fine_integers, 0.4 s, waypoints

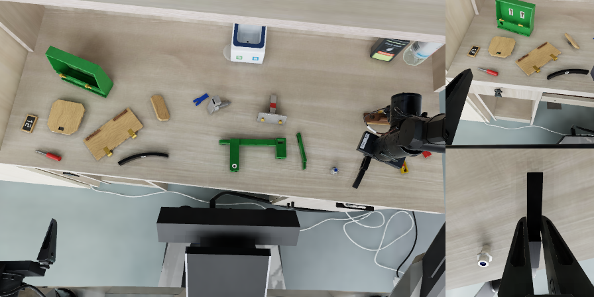R 331 -375 47, 7 -4 -100, -42 -91 0, 12. L 139 346 279, 95 4 -32, 4 -100 1, 106. Camera 152 -2 830, 23 0 -97, 2 -100 0
33145,-37451,4684,30439,-6782,1216,1168,13910,34579,27916,-25329,-643,-18244,10600

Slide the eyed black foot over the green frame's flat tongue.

33882,-29104,8627,32041,-6519,-1433,0,21768,34392,32615,-27383,-500,-15093,10600
